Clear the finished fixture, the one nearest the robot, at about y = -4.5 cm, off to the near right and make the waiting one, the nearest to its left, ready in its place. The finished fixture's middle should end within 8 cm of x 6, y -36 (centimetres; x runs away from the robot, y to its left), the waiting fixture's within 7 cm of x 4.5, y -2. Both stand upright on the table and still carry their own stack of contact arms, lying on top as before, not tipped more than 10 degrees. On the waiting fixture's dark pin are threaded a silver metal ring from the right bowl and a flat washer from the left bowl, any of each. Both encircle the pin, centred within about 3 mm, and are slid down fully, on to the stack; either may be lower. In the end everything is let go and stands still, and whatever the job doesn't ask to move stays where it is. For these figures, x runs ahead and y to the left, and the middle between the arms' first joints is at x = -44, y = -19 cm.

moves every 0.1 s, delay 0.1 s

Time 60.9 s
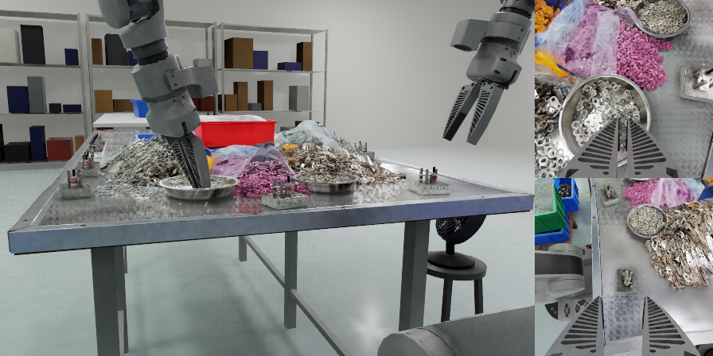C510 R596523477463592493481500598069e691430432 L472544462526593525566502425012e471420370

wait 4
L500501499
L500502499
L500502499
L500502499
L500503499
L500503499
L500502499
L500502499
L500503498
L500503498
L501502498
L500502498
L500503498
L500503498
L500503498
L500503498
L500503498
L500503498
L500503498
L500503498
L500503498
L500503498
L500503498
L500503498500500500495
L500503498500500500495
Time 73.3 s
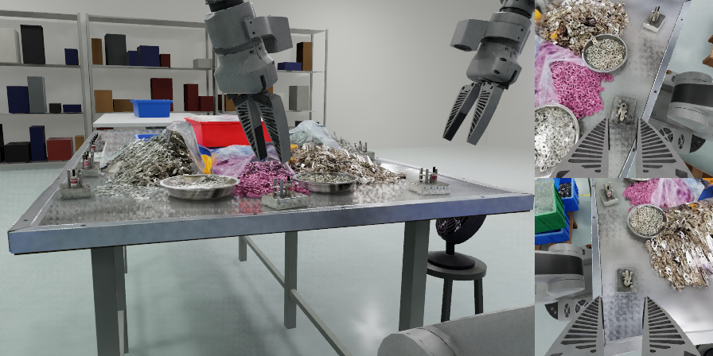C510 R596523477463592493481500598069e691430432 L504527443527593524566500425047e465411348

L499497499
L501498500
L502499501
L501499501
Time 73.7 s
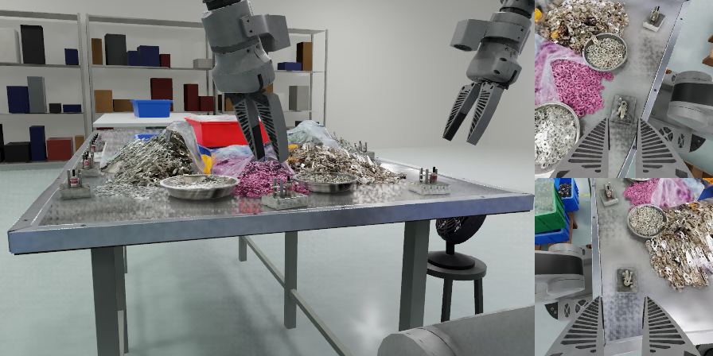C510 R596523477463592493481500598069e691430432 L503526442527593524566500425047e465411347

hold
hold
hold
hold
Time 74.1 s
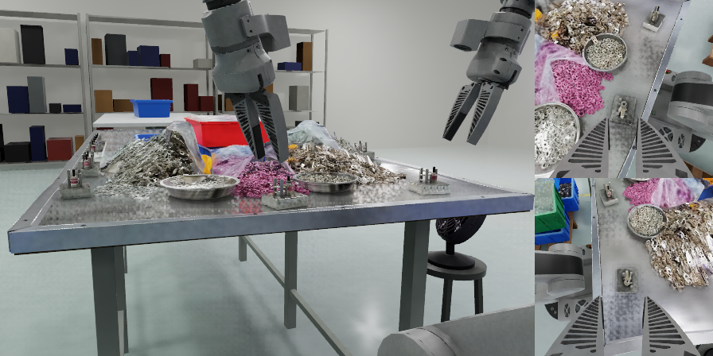C510 R596523477463592493481500598069e691430432 L503526442527593524566500425047e465411347

hold
hold
hold
hold
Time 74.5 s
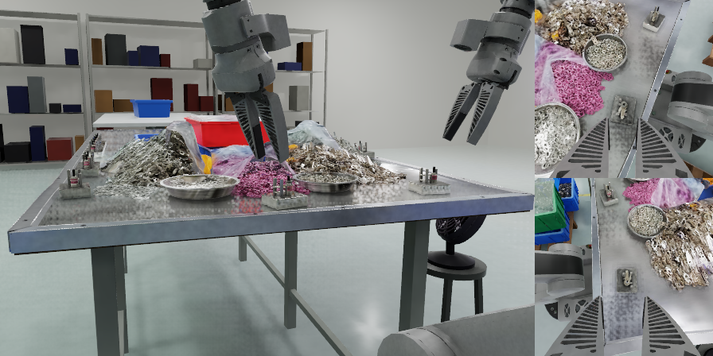C510 R596523477463592493481500598069e691430432 L503526443527593524566501424047e465411347

hold
hold
hold
hold
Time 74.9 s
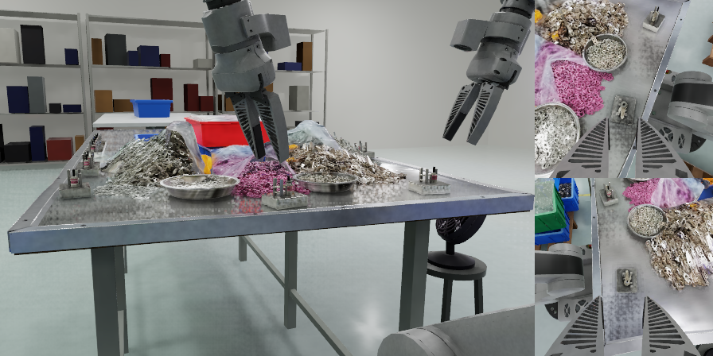C510 R596523477463592493481500598069e691430432 L503526443527593524566501424047e465411347

done
